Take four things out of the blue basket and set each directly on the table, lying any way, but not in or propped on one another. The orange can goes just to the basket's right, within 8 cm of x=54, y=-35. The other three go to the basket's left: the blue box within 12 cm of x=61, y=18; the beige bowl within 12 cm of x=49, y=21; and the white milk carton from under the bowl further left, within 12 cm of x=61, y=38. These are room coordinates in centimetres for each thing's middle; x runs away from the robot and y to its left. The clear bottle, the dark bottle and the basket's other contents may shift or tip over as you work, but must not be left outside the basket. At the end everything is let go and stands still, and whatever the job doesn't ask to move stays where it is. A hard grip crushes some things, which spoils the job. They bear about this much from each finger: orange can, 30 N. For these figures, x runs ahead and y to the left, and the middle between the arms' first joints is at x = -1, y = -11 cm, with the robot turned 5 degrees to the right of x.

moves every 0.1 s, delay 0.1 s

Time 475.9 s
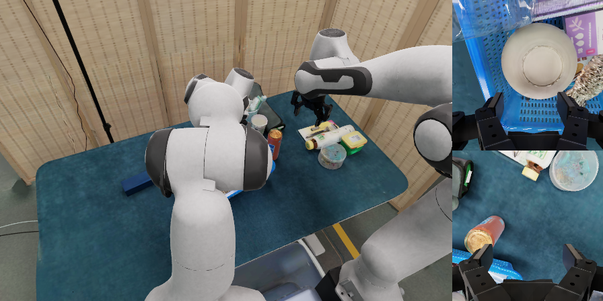C551 R573695442500600500576500435075e608591335 L484719428464592488553509416057e494606329

L515499504499499502500
L508500502
L506500501
L506500502
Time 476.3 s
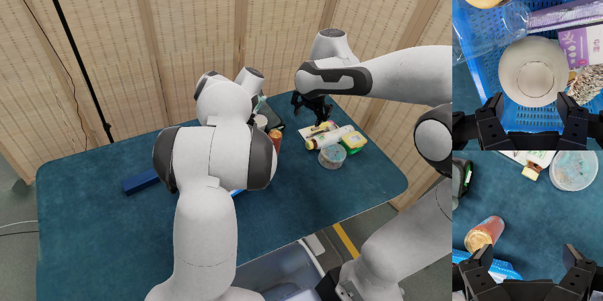C551 R573695442500600500576500435075e608591335 L489719429462591487553510416057e497608331

L509500502499500501500
L509500501
L507500502
L505500502
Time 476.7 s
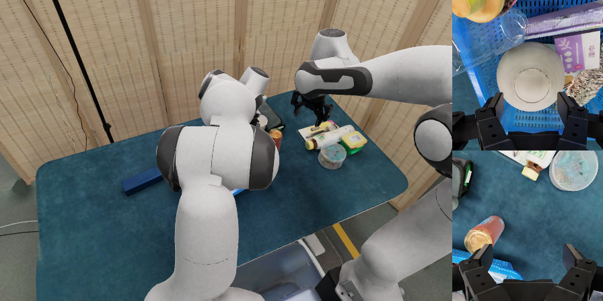C551 R573695442500600500576500435075e608591335 L493719430461591486553510416057e498609332

L505500501500500501500
L505500500
L502500500
hold
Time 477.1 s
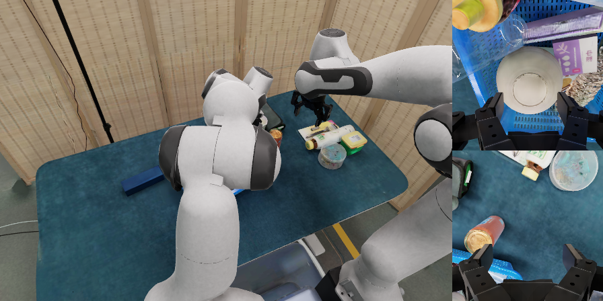C551 R573695442500600500576500435075e608591335 L495719430460591486553511416057e499609332

hold
hold
hold
hold
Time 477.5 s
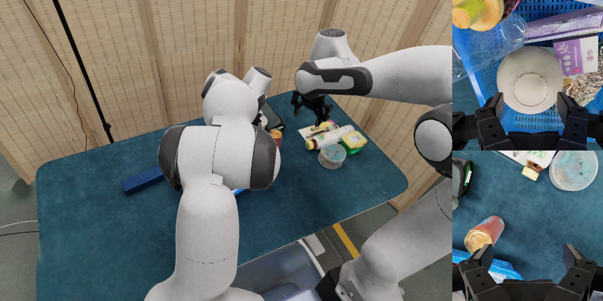C551 R573695442500600500576500435075e608591335 L494719430460591486553511416057e498609333

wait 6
L496508498
L493515497501500499500
L492517497
L493512498502501499500
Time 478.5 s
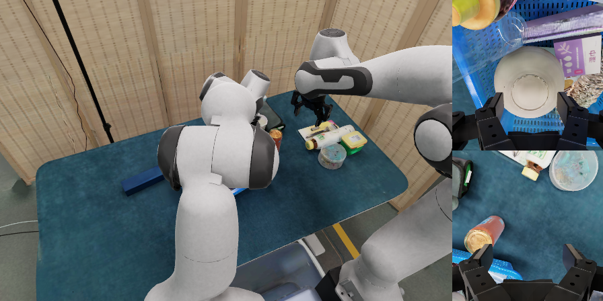C551 R573695442500600500576500435075e608591335 L493723429461591486553510416057e498610333

L496507499
L497507498
L496506498
L498504500
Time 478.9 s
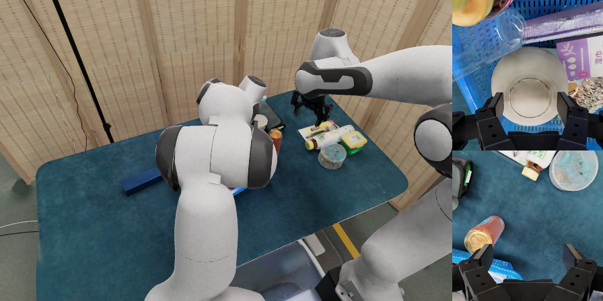C551 R573695442500600500576500435075e608591335 L491726428461591487552511415057e497610333

L498505500
L497506499
L496507499
L497504500
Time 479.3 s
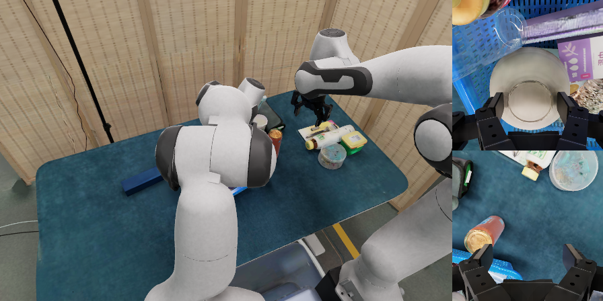C551 R573695442500600500576500435075e608591335 L490729428461591487552511415057e497610334

hold
hold
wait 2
L500500500501500500473
L500500500500500500473
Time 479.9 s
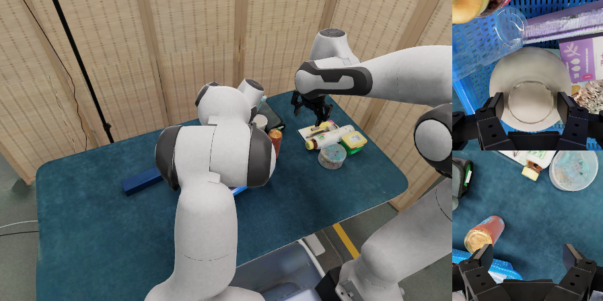C551 R573695442500600500576500435075e608591335 L490729428461591488552511416055e497610334

L500500499500500500476
L498502500500500500483
L499502500500500500483
L499502500500500500483
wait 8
L500497500
L500494500500500499490
L500482500500500498490
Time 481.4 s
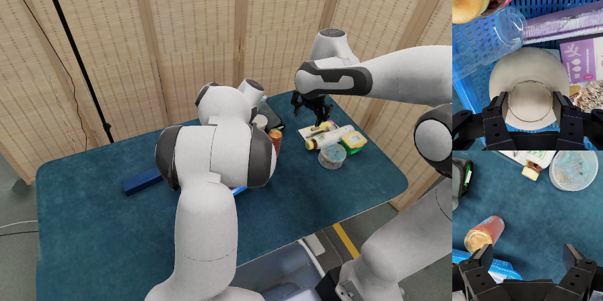C551 R573695442500600500576500435075e608591335 L490729428461591488552512416047e497610333

L500471500501500496490
L497461496501500495490
L494460492501500494490
L486472485501500494490
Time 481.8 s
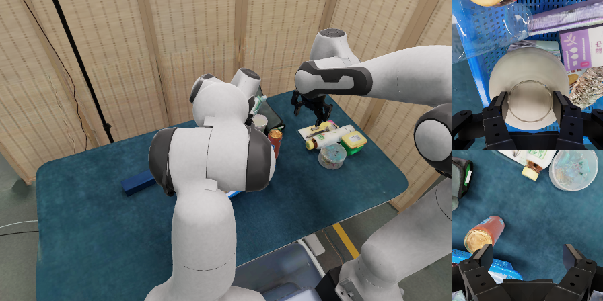C551 R573695442500600500576500435075e608591335 L488717428466593490553511416047e495605328

L478483480501500494490
L477492479501500494490
L477495481501500494490
L478496480501501495490
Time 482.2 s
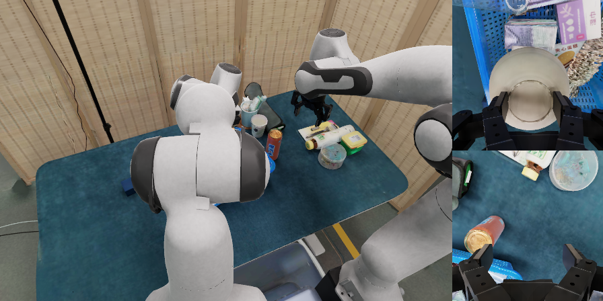C551 R573695442500600500576500435075e608591335 L478711421473596492554508416047e491599318

L475499479501501495490
L474499479501500495490
L474497479501500495490
L476497479501501495490
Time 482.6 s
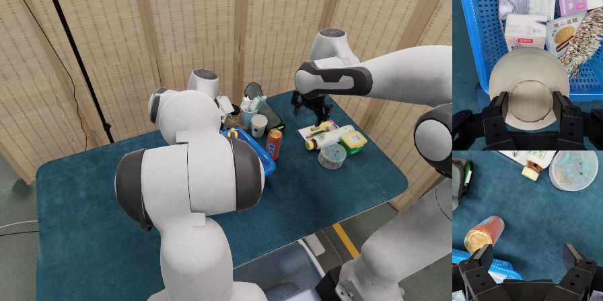C551 R573695442500600500576500435075e608591335 L467711413479598493555506416047e489596310

L475498479502501495490
L474499479502500495490
L475499480501500495490
L475500480501501495490
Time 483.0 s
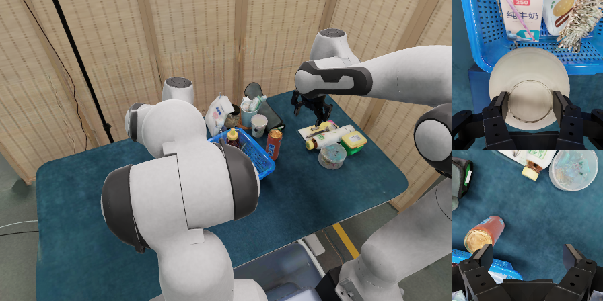C551 R573695442500600500576500435075e608591335 L455711404485599495555504417047e487594303

L476501481502501495490
L475503480502500495490
L476506480501500495490
L477509482501501495490
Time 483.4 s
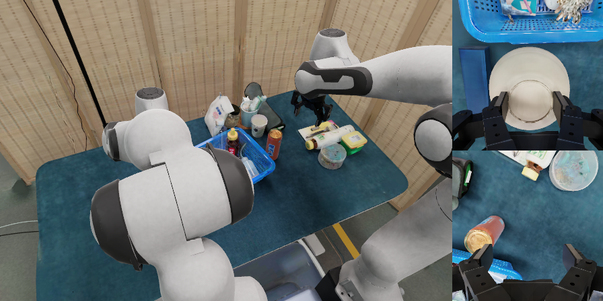C551 R573695442500600500576500435075e608591335 L443712395492600497555502417047e485593299

L478512483502501494490
L480518485502500495490
L482523487501500496490
L485525490501501497490
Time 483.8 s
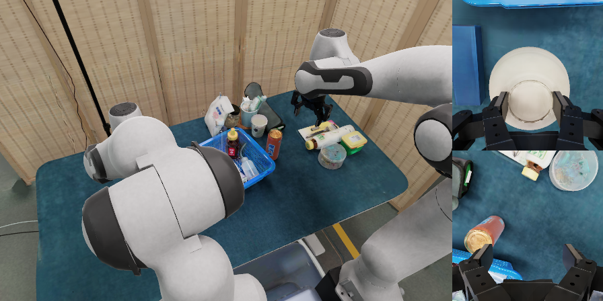C551 R573695442500600500576500435075e608591335 L433719387498600499555500417047e482593300

L488527493
L491529495
L496527497
L499523500
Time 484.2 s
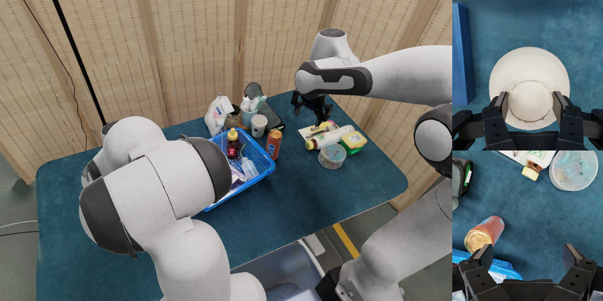C551 R573695442500600500576500435075e608591335 L428731383500600499555499416047e478596306

L500517501
L501514502
L502508502
L502506502
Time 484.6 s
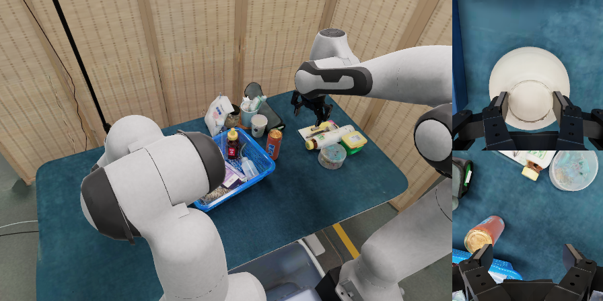C551 R573695442500600500576500435075e608591335 L427739383500600499555499416047e476598312

L501506502
L501508501
L501507502
L502502502
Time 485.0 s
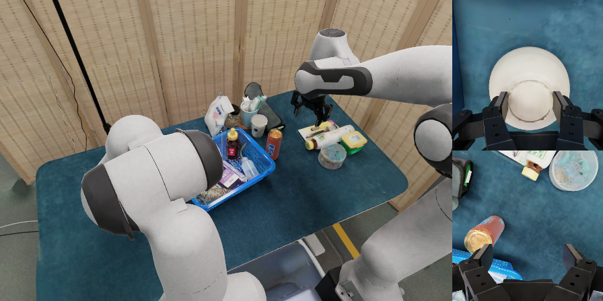C551 R573695442500600500576500435075e608591335 L427742383500600499555500416047e475600314

L502503502
L502505502
L502507502
L502504502
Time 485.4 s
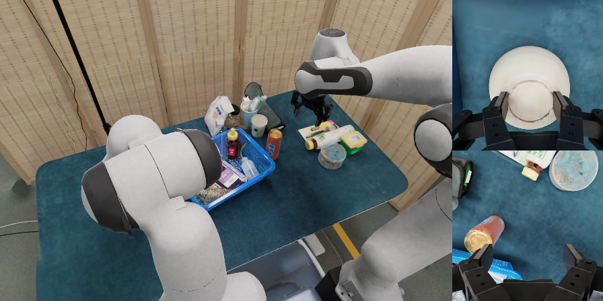C551 R573695442500600500576500435075e608591335 L427744383500600500555500416047e474600315

L503503502
L503503502
L503503502
L503503502
L503503502
L503503502
L503503502
L503503502500500499533
L503503502500500499533
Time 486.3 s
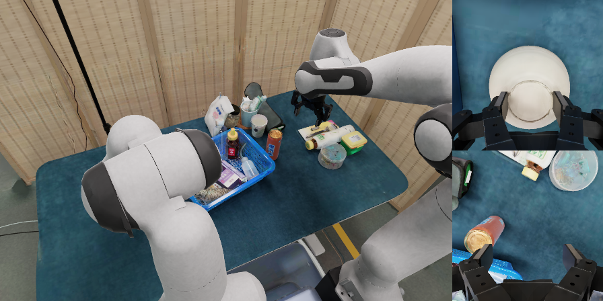C551 R573695442500600500576500435075e608591335 L427744383500600500555500416047e474600316

L503503502500500499533
L501500503501500500524
L501499502501500500516
L502499500500500499507
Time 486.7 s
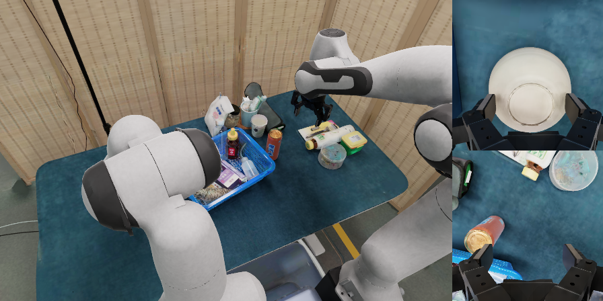C551 R573695442500600500576500435075e608591335 L427745383500600500555500416076e474601316

L502499500
hold
hold
L502500500
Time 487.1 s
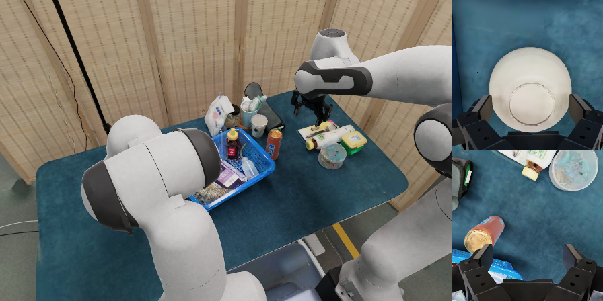C551 R573695442500600500576500435075e608591335 L427745383500600500555500417080e474601316

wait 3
L501499500
L501498500
L500484500499501501500
L500470500499501502500
L507455504498501504500
L513452507497501505500
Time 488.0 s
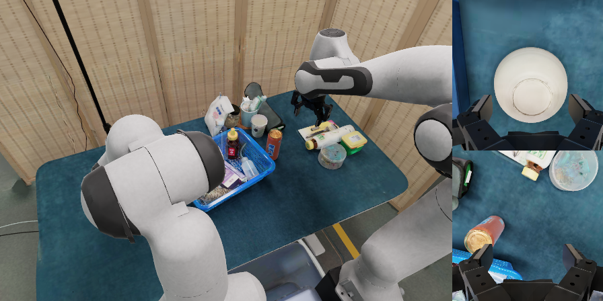C551 R573695442500600500576500435075e608591335 L427737384499600499554500416080e476598312

L522467514496501505500
L524482517497500504500
L524493518498500504500
L524496519498501503500
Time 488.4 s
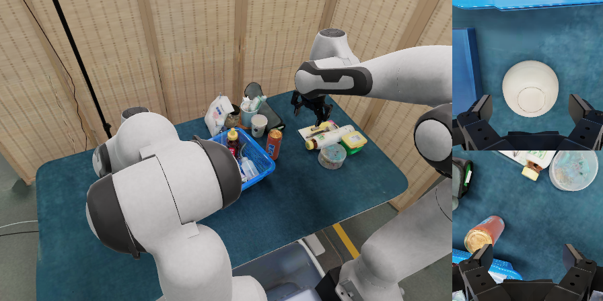C551 R573695442500600500576500435075e608591335 L437724390493600496553500415080e482595305

L525497520498501503500
L526501522498500503500
L527502521498500503500
L526501521498500503500
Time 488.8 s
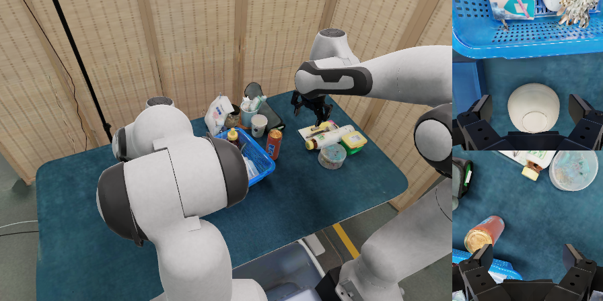C551 R573695442500600500576500435075e608591335 L448724399489599493551500414080e484596309

L525500521498500503500
L526501521498501503500
L526502521498501503500
L526501521499500503500
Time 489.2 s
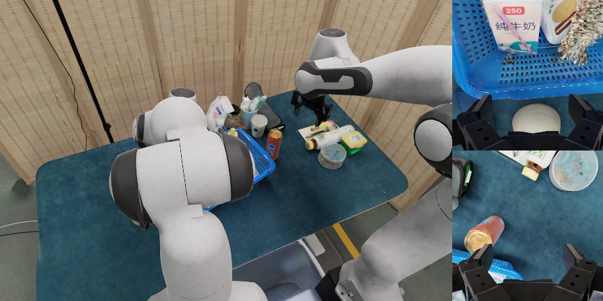C551 R573695442500600500576500435075e608591335 L460724408486599491550499414080e486598315

L526501522498500504500
L525501521498501504500
L521501518498500503500
L516501514
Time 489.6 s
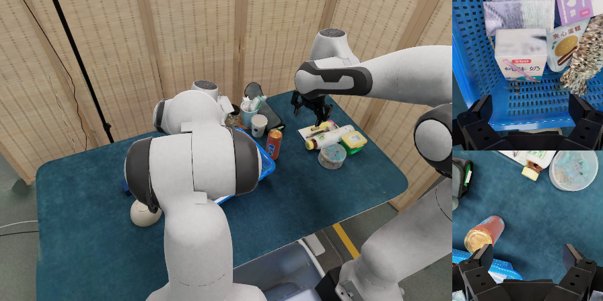C551 R573695442500600500576500435075e608591335 L471725417481598489549500413080e489601322

L512500512499500502500
L512500511
L508500506
L504500505
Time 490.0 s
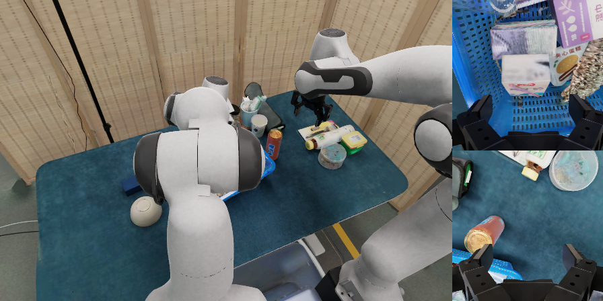C551 R573695442500600500576500435075e608591335 L477725421480597488549499413080e491604326

L503500505500500501500
L507500506
L507500505499500502500
L502499503
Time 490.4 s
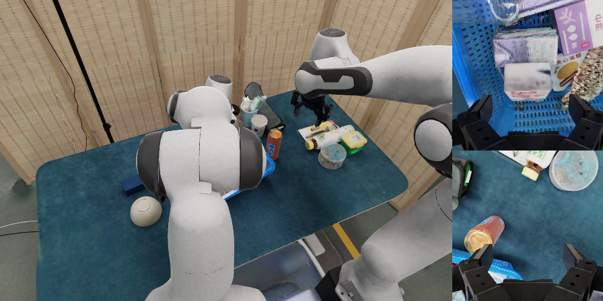C551 R573695442500600500576500435075e608591335 L479725423480597488549499413080e491605327

L502500503
L504500504
L505500505
L503500503
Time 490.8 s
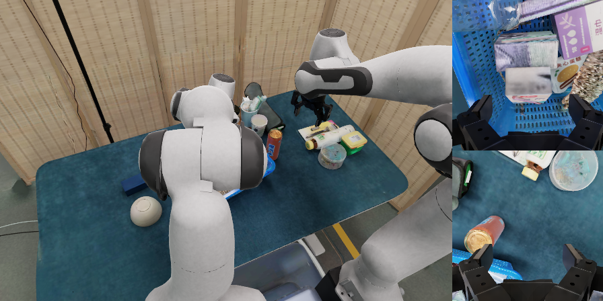C551 R573695442500600500576500435075e608591335 L481725425479597487549499413080e492605328

hold
hold
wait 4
L495512498501500500500
L491524496503499499500
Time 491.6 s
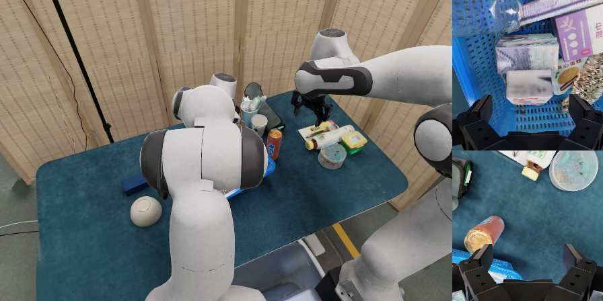C551 R573695442500600500576500435075e608591335 L481726425478597487549500413080e492606329

L493521497503499499500
L496516498
L498511500
L497517499
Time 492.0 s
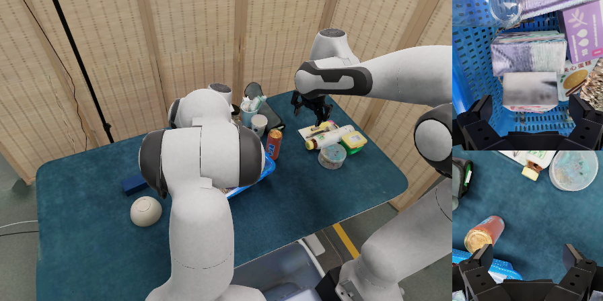C551 R573695442500600500576500435075e608591335 L479733423479597489550501413080e491607330

L497513500
L498507501
L498505500
L498508499
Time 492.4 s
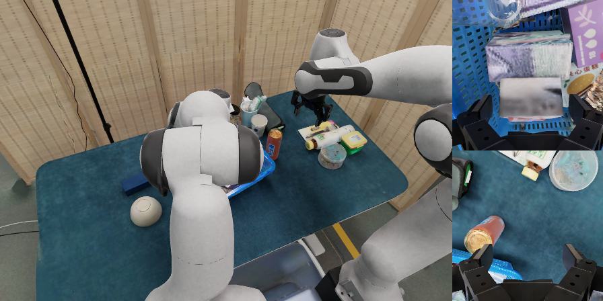C551 R573695442500600500576500435075e608591335 L478738423479597489550501413080e491609332

L498509500
L499505501
L499504501
L499505500
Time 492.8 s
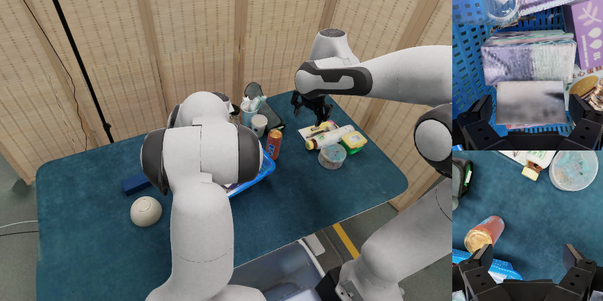C551 R573695442500600500576500435075e608591335 L477741423479597489550501413080e491610334

L498508500
L499505500
L499502501
hold
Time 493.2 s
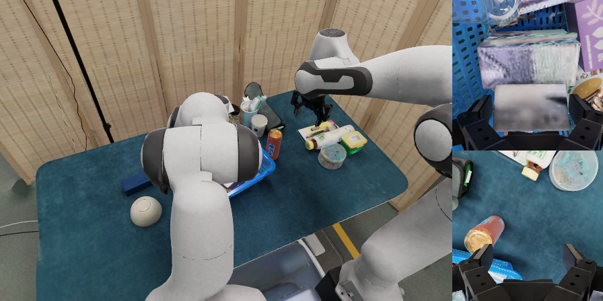C551 R573695442500600500576500435075e608591335 L477743422479597489550501413080e491611334

hold
hold
L500499501500500499460
L500499501500500499460
L501500500500500499460
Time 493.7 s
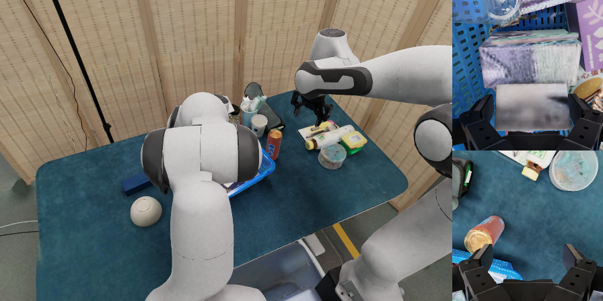C551 R573695442500600500576500435075e608591335 L476743423479597490550501413072e491611334

L502500499500500500467
L501500499500500500475
L501500499500500500476
L501500499500500499476
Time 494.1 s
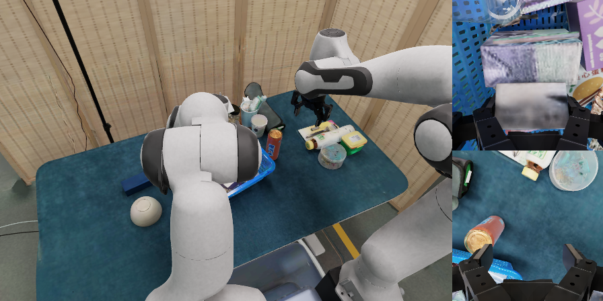C551 R573695442500600500576500435075e608591335 L476743423480597490550501413059e490611334

hold
hold
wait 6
L501496500
L501492500501500499490
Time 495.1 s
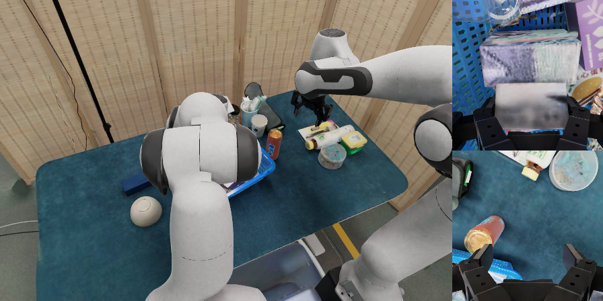C551 R573695442500600500576500435075e608591335 L476743423480598490550501413058e490610334

L500480501502501498490
L498470501502501496490
L498461501502500495490
L499458500502500494490
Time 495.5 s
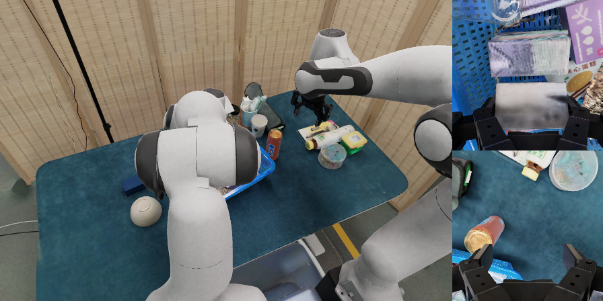C551 R573695442500600500576500435075e608591335 L477734423485599493550501413058e489606329

L498454499504500493490
L494450498504500492490
L477458493505500491490
L465467489505500491490
